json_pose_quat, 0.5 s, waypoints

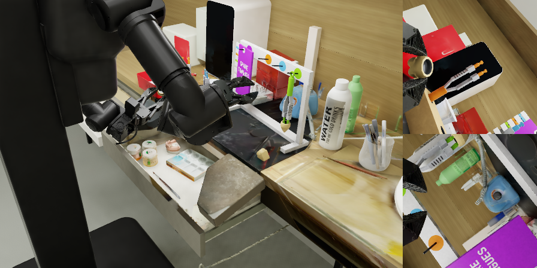R 442 -223 202, 99 -10 -7, 12 79 60, 29. L 305 175 77, 91 30 28, 39 -81 -43, 33. Camera -380 -1075 737, 49 70 -52, 81 -58 -1
{"right": {"position": [0.442, -0.223, 0.202], "rotation": [0.658, 0.268, 0.679, 0.184], "gripper": 0.029}, "left": {"position": [0.305, 0.175, 0.077], "rotation": [0.302, -0.600, 0.044, -0.739], "gripper": 0.033}}

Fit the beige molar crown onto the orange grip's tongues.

{"right": {"position": [0.401, -0.158, 0.199], "rotation": [0.528, 0.389, 0.623, 0.426], "gripper": 0.034}, "left": {"position": [0.289, 0.186, 0.137], "rotation": [0.483, -0.463, 0.241, -0.703], "gripper": 0.000}}
